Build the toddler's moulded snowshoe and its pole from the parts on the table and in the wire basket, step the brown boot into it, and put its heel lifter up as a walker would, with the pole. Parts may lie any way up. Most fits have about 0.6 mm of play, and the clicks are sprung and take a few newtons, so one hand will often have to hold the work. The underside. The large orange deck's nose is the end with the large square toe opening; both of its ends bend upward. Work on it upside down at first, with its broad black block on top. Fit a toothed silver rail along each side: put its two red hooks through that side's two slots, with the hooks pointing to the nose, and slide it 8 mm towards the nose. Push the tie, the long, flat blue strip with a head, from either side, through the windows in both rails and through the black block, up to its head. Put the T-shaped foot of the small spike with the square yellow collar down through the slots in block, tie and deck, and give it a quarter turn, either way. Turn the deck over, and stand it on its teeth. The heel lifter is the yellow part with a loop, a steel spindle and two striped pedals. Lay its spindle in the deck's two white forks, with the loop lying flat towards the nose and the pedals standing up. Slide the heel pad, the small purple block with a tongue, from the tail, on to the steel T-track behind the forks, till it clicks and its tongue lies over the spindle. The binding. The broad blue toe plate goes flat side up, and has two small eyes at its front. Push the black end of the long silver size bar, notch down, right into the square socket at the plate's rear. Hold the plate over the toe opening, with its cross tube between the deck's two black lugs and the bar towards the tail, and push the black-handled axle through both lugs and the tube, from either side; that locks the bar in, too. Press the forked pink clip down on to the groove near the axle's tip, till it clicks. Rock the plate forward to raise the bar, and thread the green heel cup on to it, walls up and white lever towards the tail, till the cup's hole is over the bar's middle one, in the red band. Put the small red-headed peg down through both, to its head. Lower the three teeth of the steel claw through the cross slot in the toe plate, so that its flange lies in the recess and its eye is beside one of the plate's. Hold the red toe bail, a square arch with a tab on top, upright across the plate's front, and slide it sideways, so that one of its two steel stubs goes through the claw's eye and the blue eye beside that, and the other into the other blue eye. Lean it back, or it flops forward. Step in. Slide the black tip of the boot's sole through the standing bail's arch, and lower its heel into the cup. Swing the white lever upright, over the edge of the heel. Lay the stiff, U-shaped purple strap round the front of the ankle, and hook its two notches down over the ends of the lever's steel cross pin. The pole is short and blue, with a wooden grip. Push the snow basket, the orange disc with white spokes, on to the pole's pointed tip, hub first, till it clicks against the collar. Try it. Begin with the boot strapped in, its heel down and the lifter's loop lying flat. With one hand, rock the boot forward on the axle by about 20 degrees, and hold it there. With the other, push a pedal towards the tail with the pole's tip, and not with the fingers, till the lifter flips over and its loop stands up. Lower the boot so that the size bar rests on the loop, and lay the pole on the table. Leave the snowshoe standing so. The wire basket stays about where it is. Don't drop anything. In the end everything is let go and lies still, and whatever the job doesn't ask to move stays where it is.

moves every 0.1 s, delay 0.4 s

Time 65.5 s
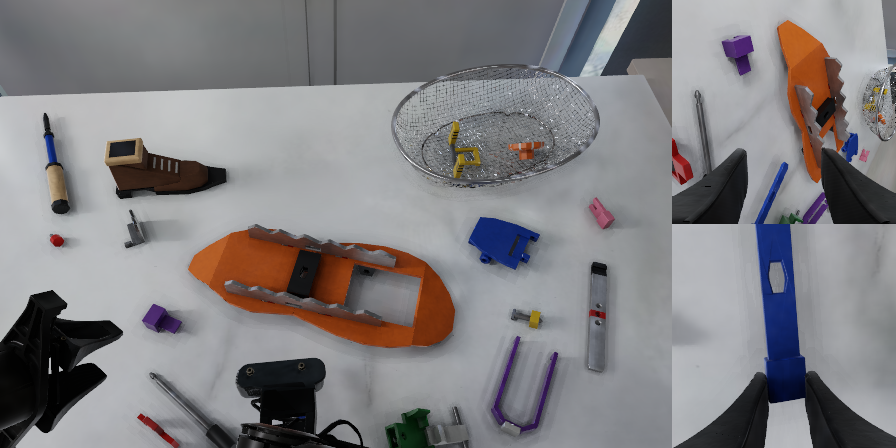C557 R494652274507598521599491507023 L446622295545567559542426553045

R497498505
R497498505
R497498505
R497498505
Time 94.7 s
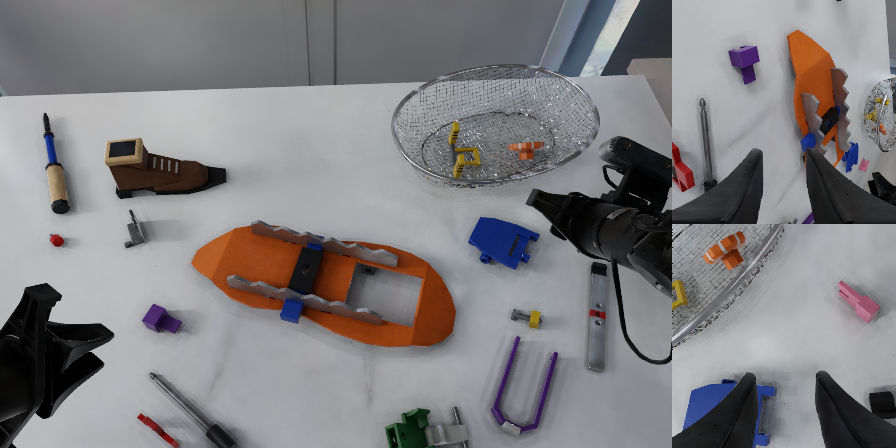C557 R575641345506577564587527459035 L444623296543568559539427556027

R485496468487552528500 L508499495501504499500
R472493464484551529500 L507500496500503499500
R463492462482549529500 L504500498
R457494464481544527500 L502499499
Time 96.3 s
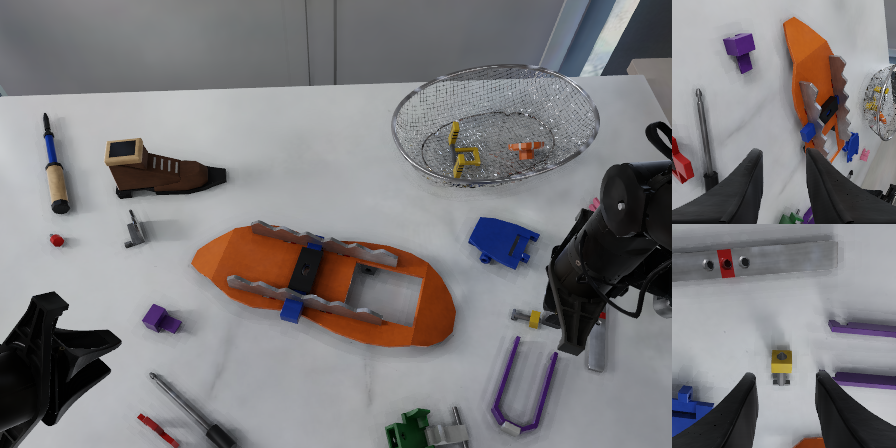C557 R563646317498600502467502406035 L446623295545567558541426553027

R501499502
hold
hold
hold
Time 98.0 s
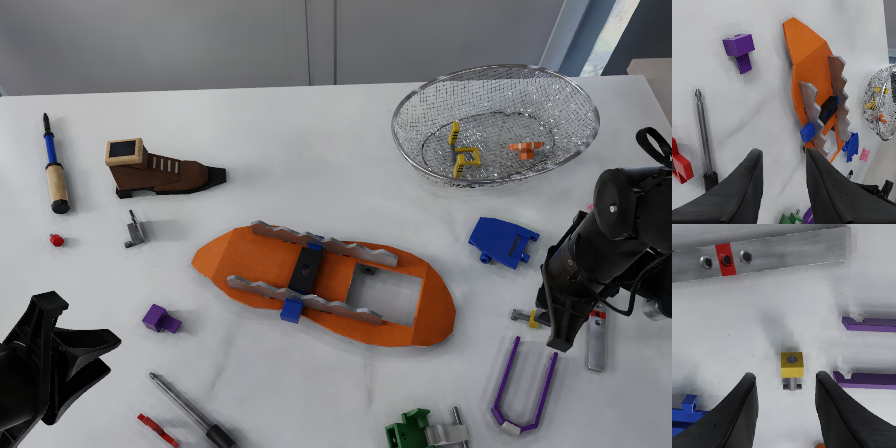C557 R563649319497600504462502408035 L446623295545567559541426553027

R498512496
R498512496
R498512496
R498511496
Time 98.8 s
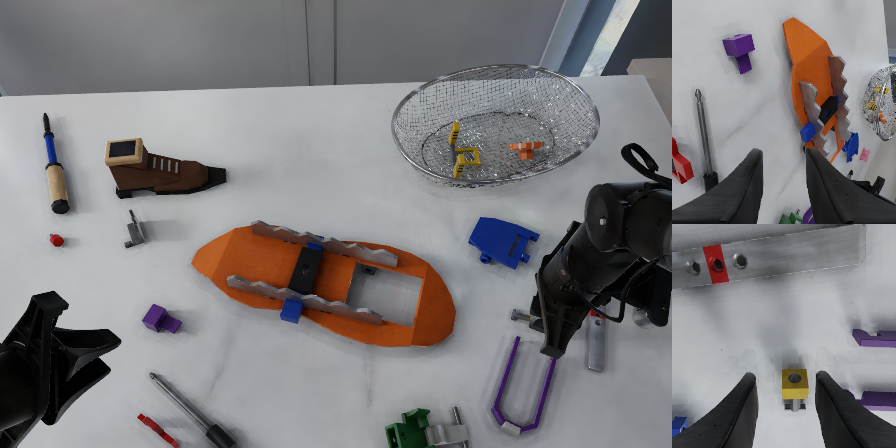C557 R563655319497600504462502408035 L446623295545567559541426553027

R498509496
R498509495
R498508495
R498508495
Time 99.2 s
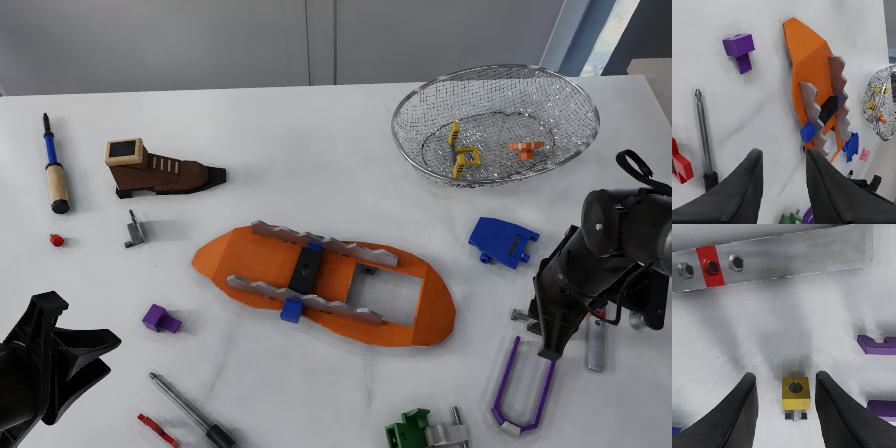C557 R563657319497600504461502408035 L446623295545567559541426553027

R500500500500500500500
hold
hold
hold
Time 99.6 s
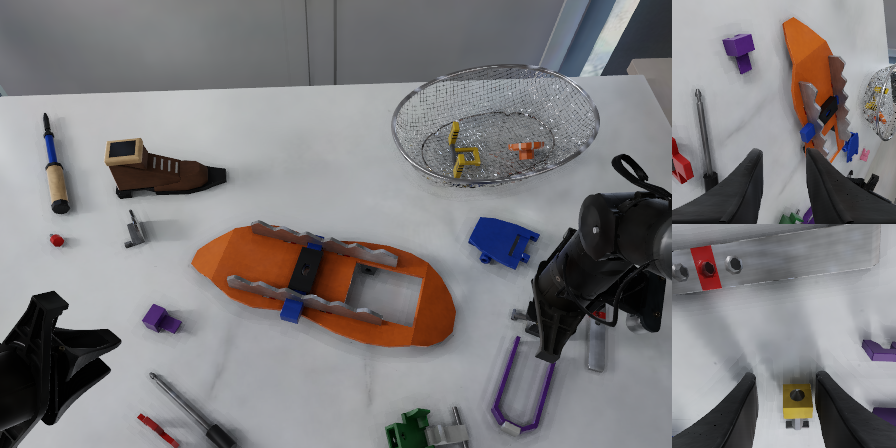C557 R563658319497600504461502408035 L446623295545567559541426553027

R500501499500500500465
R500501499500500500465
R500500499500500500480
R500501499499500500485
R500501499499500500485
R500500499499500500485
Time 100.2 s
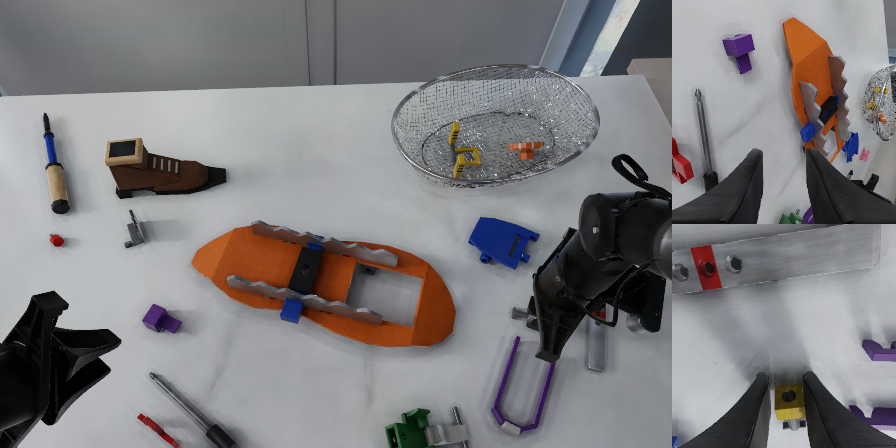C557 R563658319497600504461503408018 L446623295545567559541426553027

hold
R501483502501501500490
R503465505502501499490
R503445508504498498490
R503431510506495497490
R508440526515483490490
R513453542523472483490
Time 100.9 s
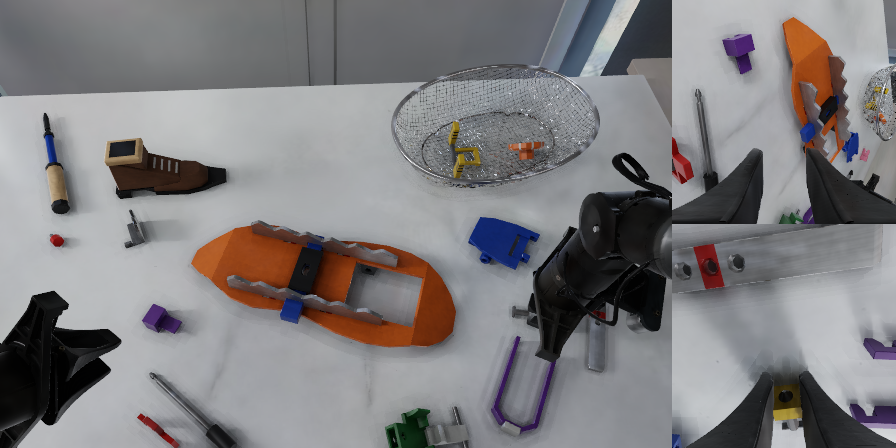C557 R563657320497600504461503408016 L446623295545567559541426553027

R511463553528463478490
R506464559530460477490
R496460559531458476490
R490456557531458476490
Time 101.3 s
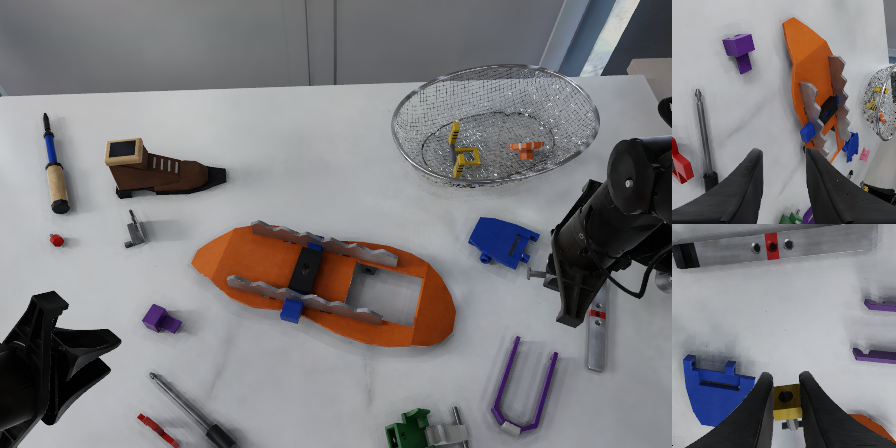C557 R564639325500599514468513406016 L446623295545567559541426553027

R480456553530457475490
R473458548529457474490
R464461542527457474490
R457465537527456474490
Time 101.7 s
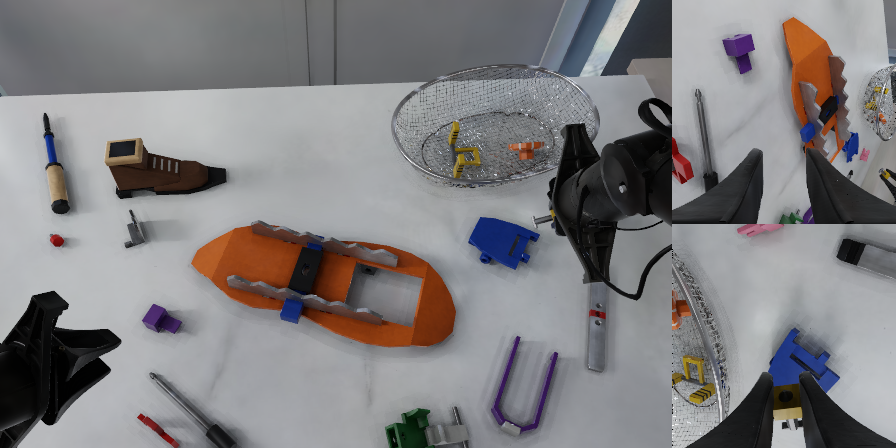C557 R565631343508589545513544411016 L446623295545567559541426553027

R448472529525456474490
R442478523525455474490
R435486514524455476490
R429491506523453477490
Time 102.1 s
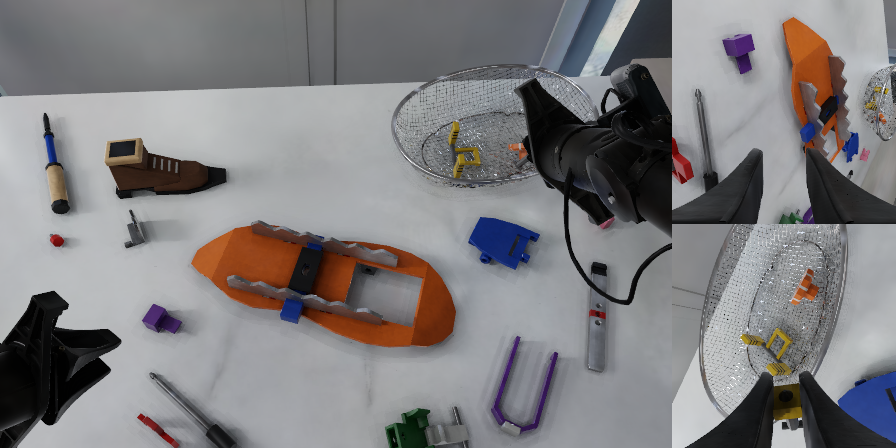C557 R557619358500569572560558445016 L446623295545567559541426553027

R423500494522451480490
R420505485522451481490
R419511473523450484490
R419517463523450486490
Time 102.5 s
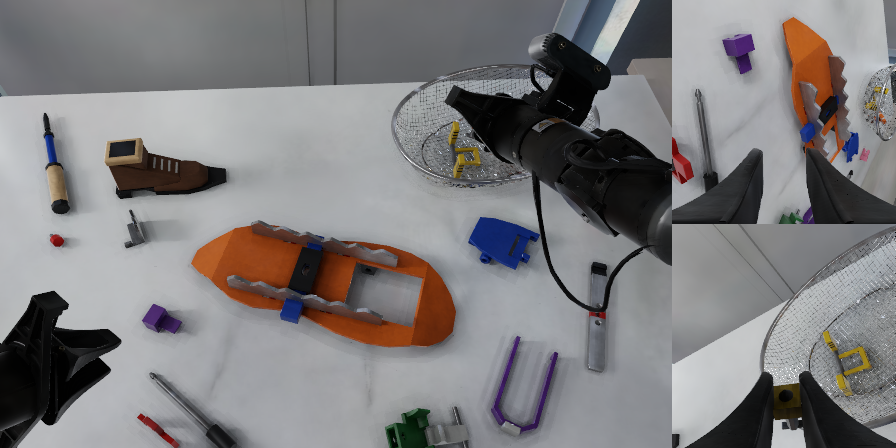C557 R540614365477550583588547496016 L446623295545567559541426553027

R422520449522449490490
R425523438521449493490
R436523432519452497490
R447524431518455500490
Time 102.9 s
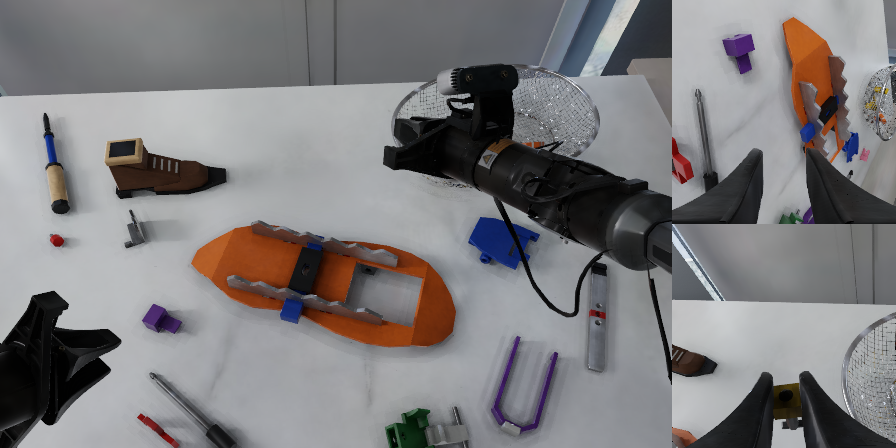C557 R516617361443539572582526551016 L446623295545567559541426553027

R467527452512470501490
R483531473507484501490
R493521489503494501490
R497509495502497501490
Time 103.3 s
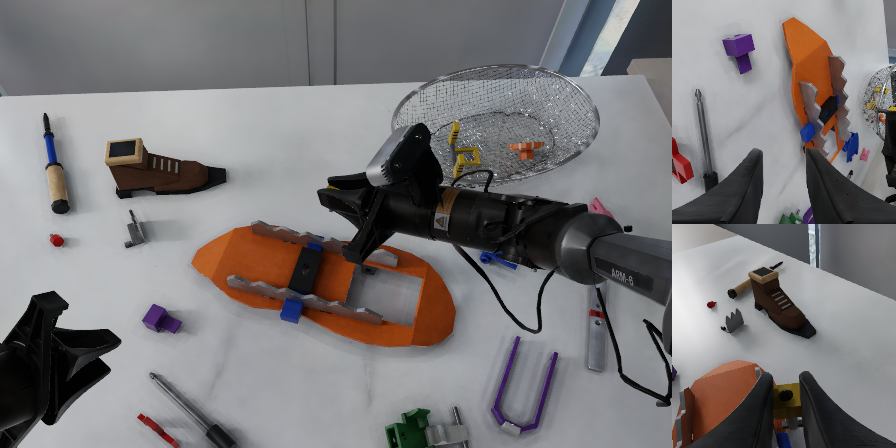C557 R494626342414531540544507589016 L446623295545567559541426553027

R497498497502498502490
R497493497502499502490
R497493498
R497494498
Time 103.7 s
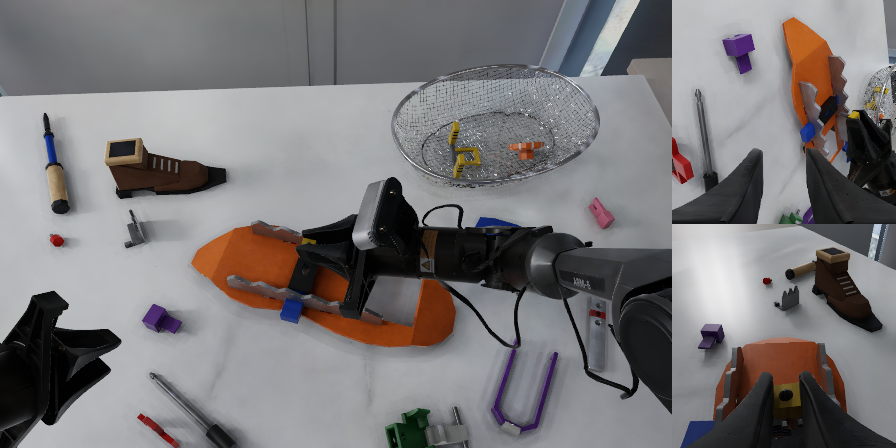C557 R489636332407529525526502596016 L446623295545567559541426553027

R497495497
R498496497
R499496498
R499496500
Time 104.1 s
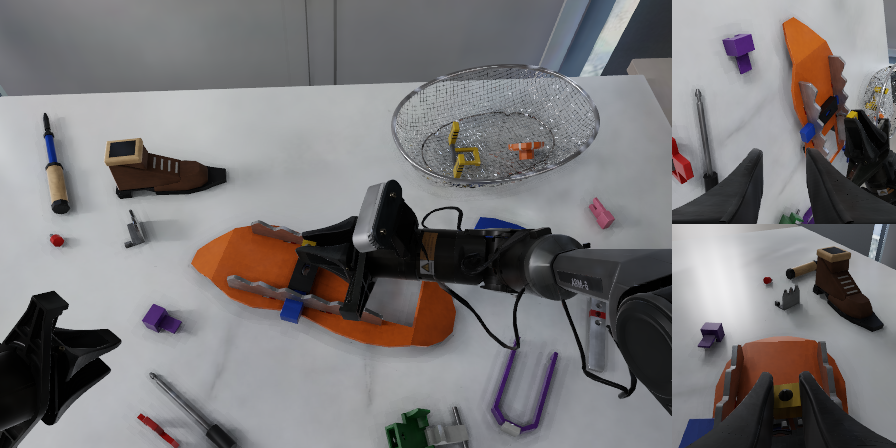C557 R489636332407528525526501597016 L446623295545567559541426553027

R500497500
hold
hold
hold
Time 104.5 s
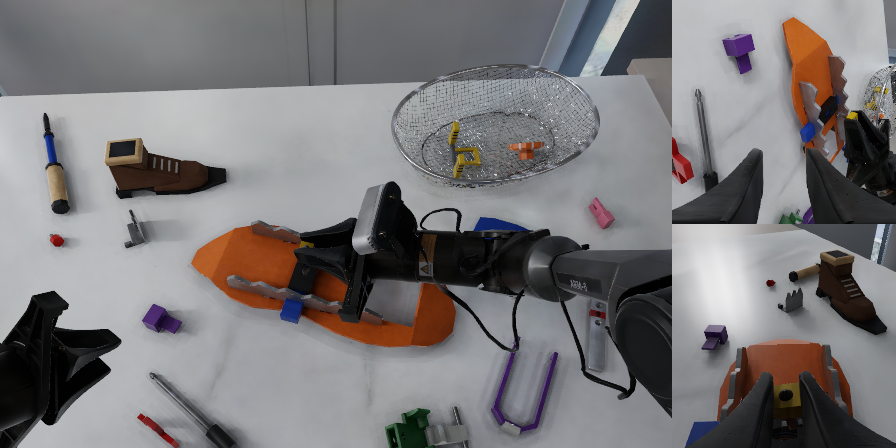C557 R489635332407527524525501597016 L446623295545567559541426553027

hold
R499500499500501498490
R497500497499502496490
R498503498499502496490
R499508500499502497490
R501511501
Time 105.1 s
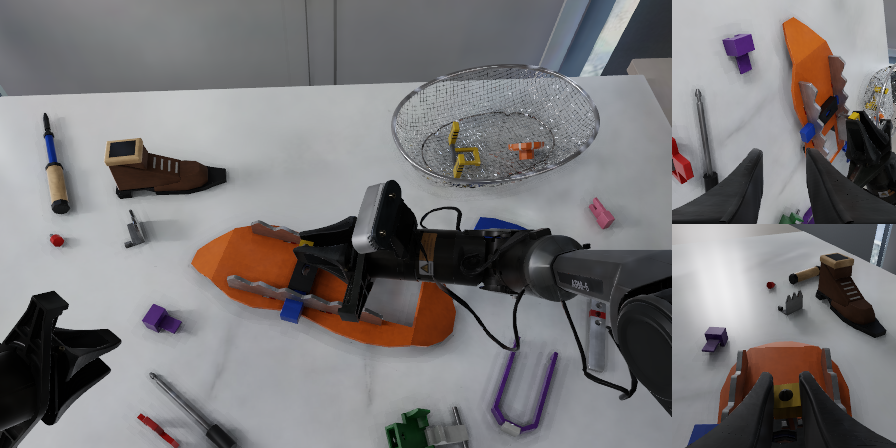C557 R489635332407527524525501597016 L446623295545567559541426553027

R502513502
R502515502
R502516502
R502513501
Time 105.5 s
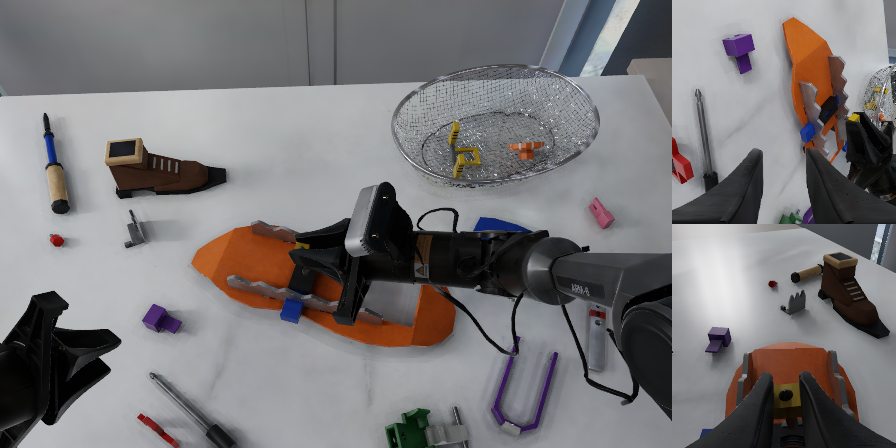C557 R487634330407528525526500597016 L446623295545567559541426553027

R502510501
R501508501
R501508501
R502508501
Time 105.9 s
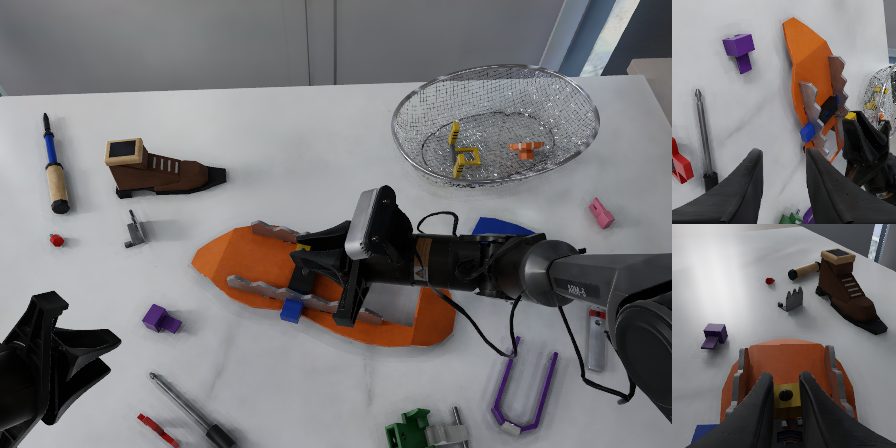C557 R488636331408529526527499596016 L446623295545567559541426553027

R501507501
R501504501
R501502501
hold
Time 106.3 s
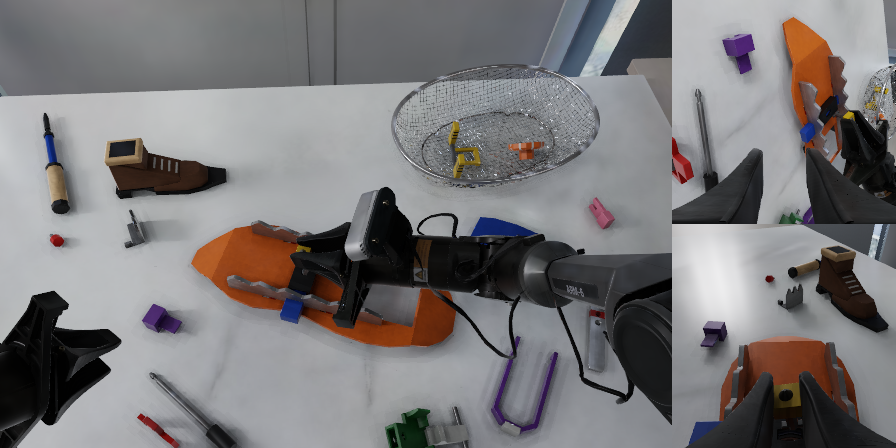C557 R488637331408529526527500596016 L446623295545567559541426553027

hold
hold
R501499501
R502499502
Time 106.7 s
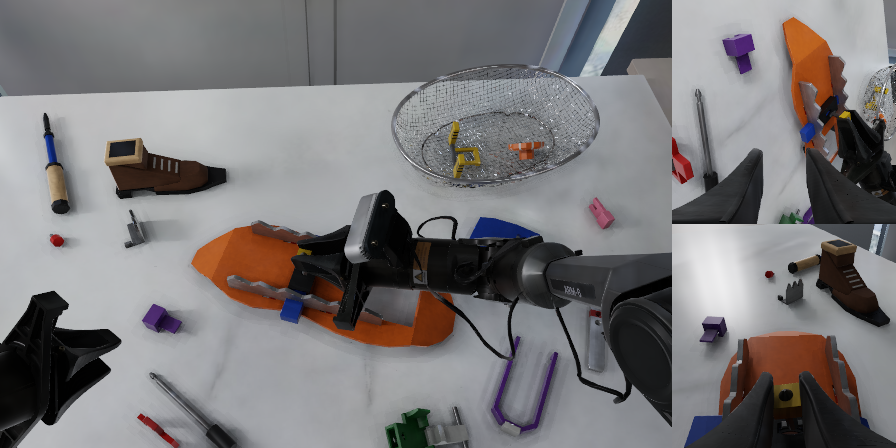C557 R488638331408530525527500596016 L446623295545567559541426553027

R502500502
R501502502
R501503501
R500504501
R500503501
R500504501
R500506500
R499509500
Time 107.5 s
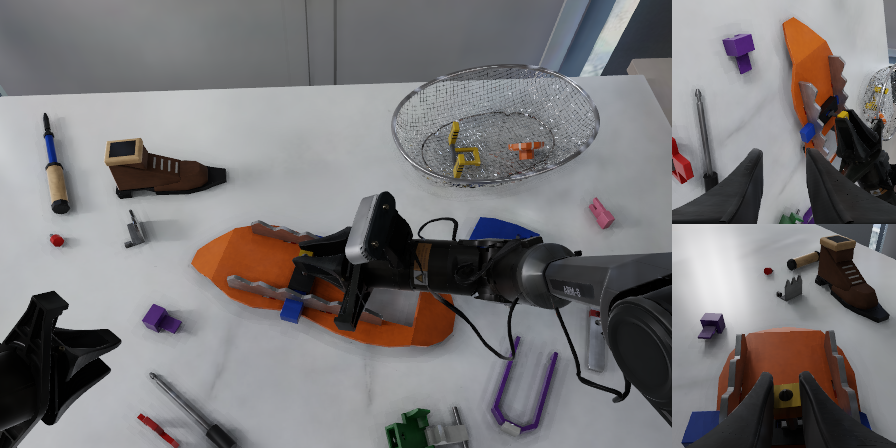C557 R488639331408530526527501596016 L446623295545567559541426553027

R499509500
R500512500
R501515500
R501515500
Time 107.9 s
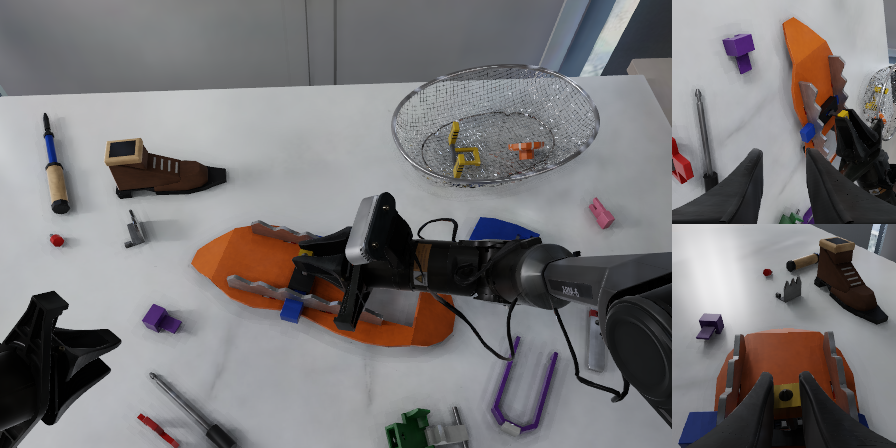C557 R488639331408529526527500596016 L446623295545567559541426553027

R501514499498500497490
R502514499497500497490
R502514499497500497490
R502514499497500497490
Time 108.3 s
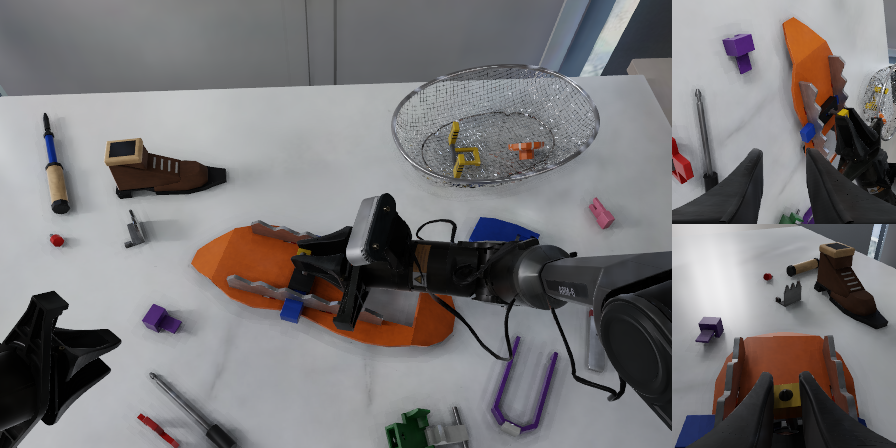C557 R488639331407527526527499596016 L446623295545567559541426553027

R502515499498500496490
R500500500500500500490
hold
hold
R500502500
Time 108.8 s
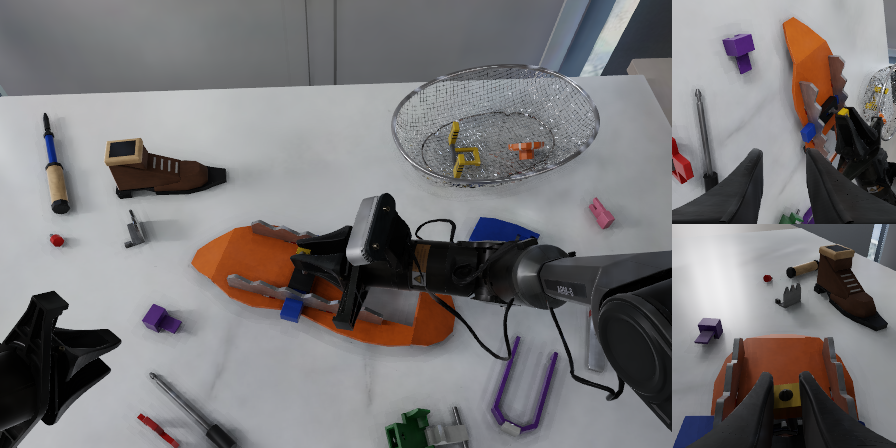C557 R488639332407527526527499596016 L446623295545567559541426553027

R502498498497500498490
R504494496495500496490
R504495496495500496490
R503495497497500497490
R502495498
R502495498
R501494498
R501495498
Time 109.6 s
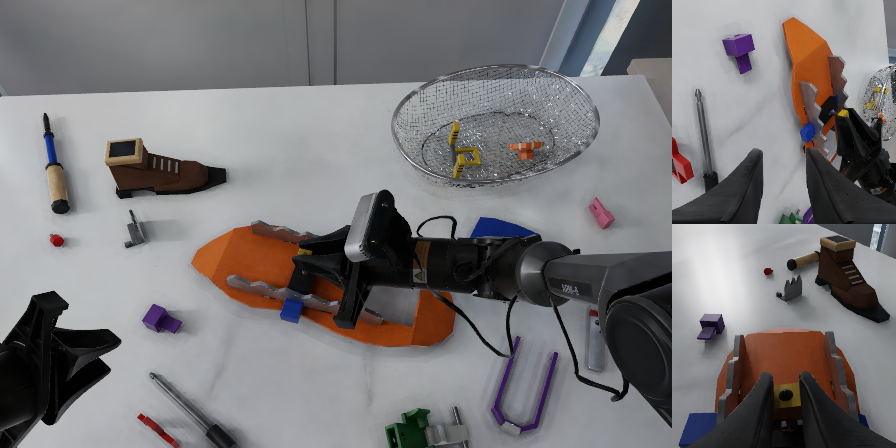C557 R488639331408531525527501596016 L446623295545567559541426553027

R501495499
R500496499
R500496500
R499497500
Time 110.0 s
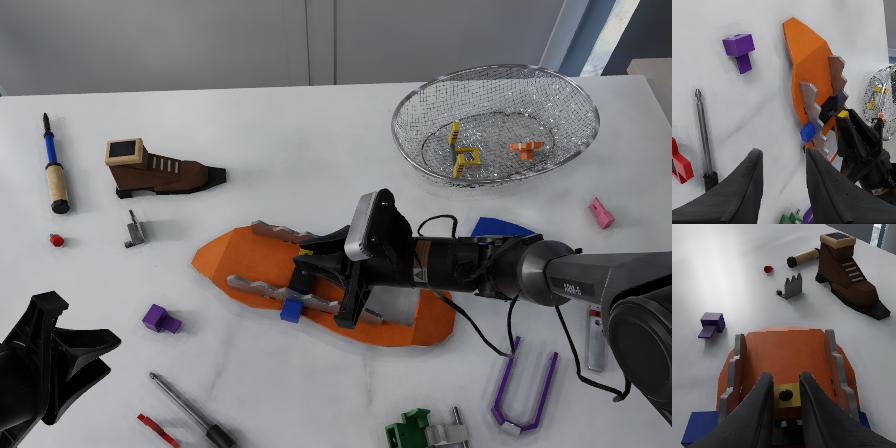C557 R488639331408532525527502596016 L446623295545567559541426553027

R499497500
R499498500
hold
hold
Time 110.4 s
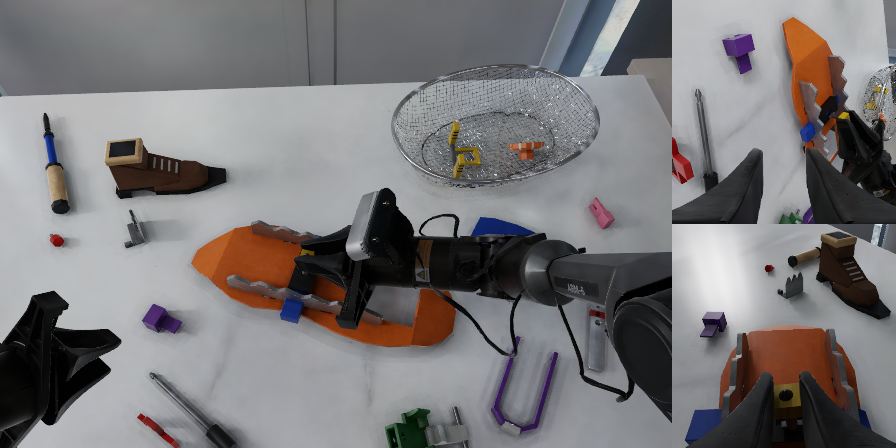C557 R489639331409532525527502596016 L446623295545567559541426553027

hold
R498499500501500501490
R496500499502500501490
R496500499
R497500499
R498501499
R498501499
R498501499
R498501499
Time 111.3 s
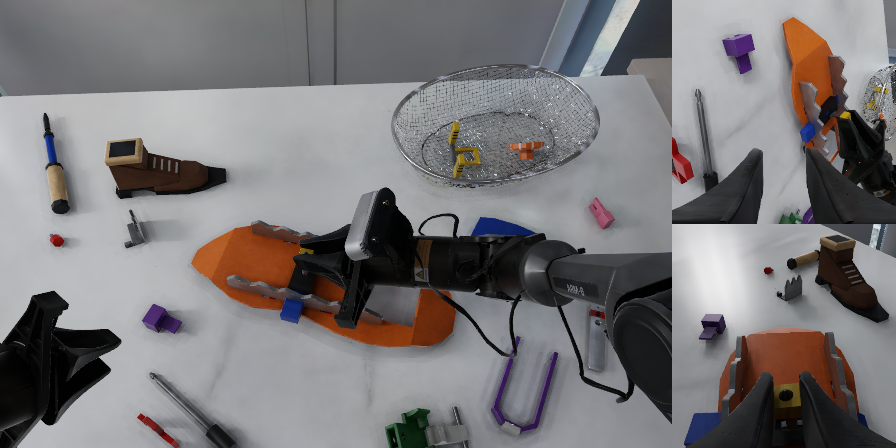C557 R488638331409531525527501596016 L446623295545567559541426553027

R498501499
hold
hold
R500502499
R501502500
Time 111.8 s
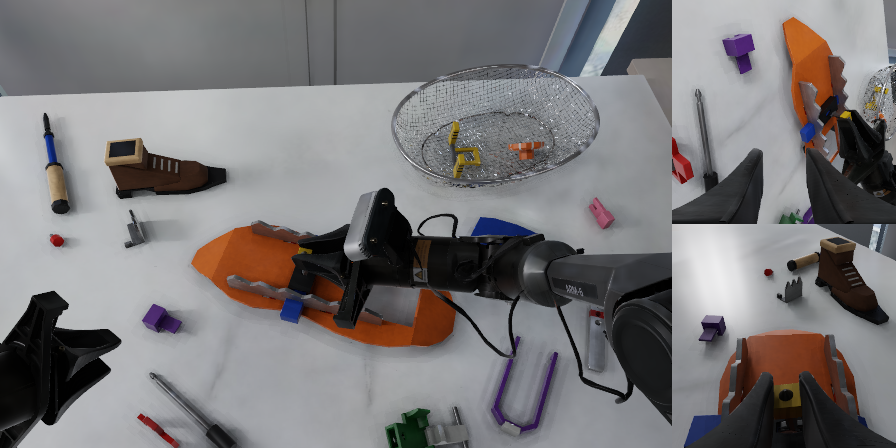C557 R488638331408531525527501596016 L446623295545567559541426553027

hold
hold
hold
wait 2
R501500501
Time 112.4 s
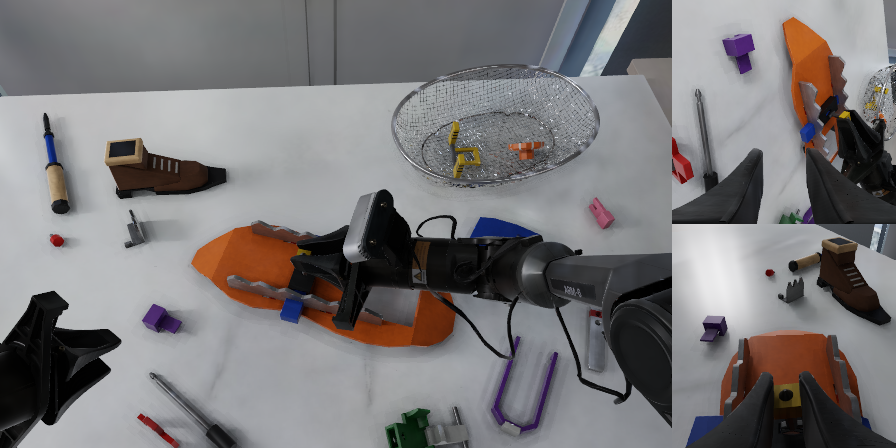C557 R488638331408531525527501596016 L446623295545567559541426553027

R502500502499501501490
R502501502
R502502502
R502503502
R501503503
R501503503
R502504503
R502506503
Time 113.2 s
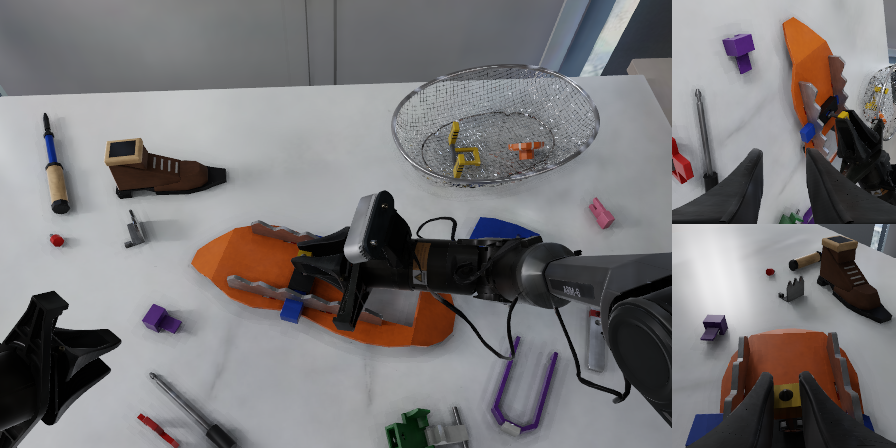C557 R488639330408530525527502596016 L446623295545567559541426553027

R502509503
R502508503
R502510502
R501509502
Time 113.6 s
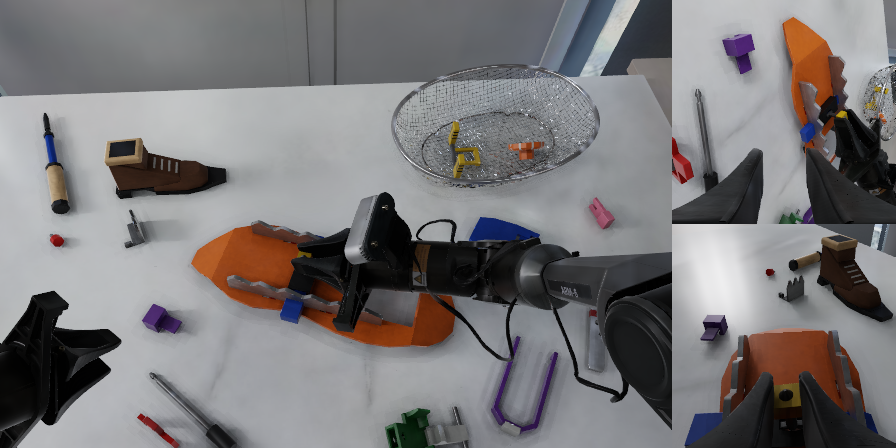C557 R488640330408530525527503596016 L446623295545567559541426553027

R500507502
R500505501
R500502502
hold
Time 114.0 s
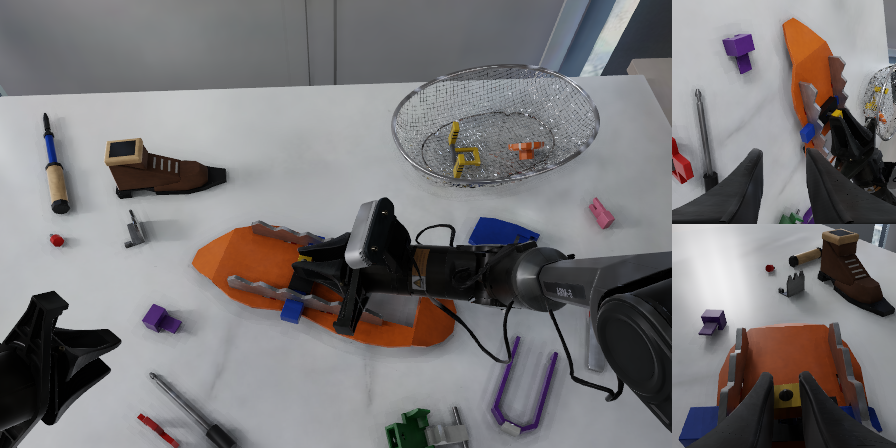C557 R488642330408530525527503596016 L446623295545567559541426553027

hold
hold
hold
R500500501501500500514
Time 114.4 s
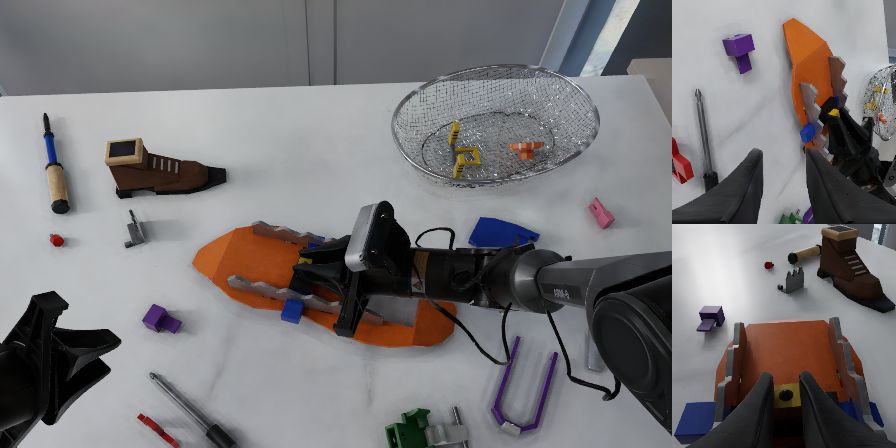C557 R488643331408530525527503596016 L446623295545567559541426553027

R500499500500500500512
R513495497500500500509 L509498504499507502500
R526491493 L517495508499515505500
R546484494501504500500 L530494514497526510500
R559478494502507499500 L539496517496533514500
R565470517504522497500 L545501521495538521500
R566464538505535496500 L548505523495540525500
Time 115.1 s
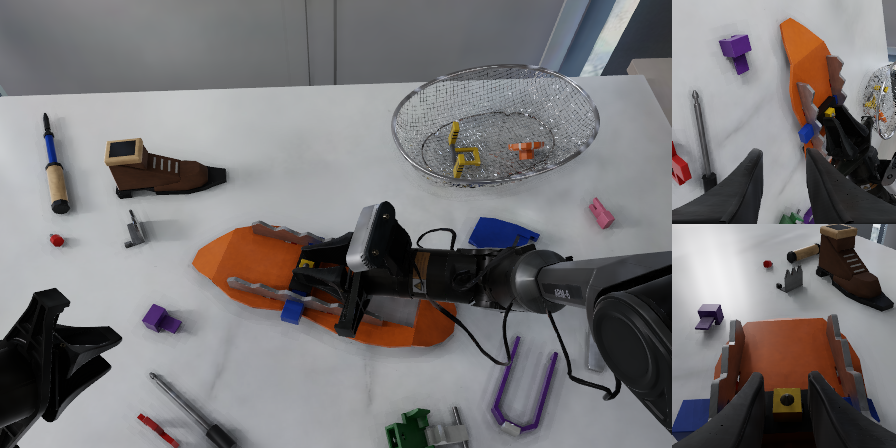C557 R490643331408530526528503596026 L447622296546568557544426551027

R573465545503545495500 L548511527498539530500
R582469544499551495500 L547515529500537533500
R591477527493552497500 L548517533505532536500
R596482512488552500500 L550517536509529537500
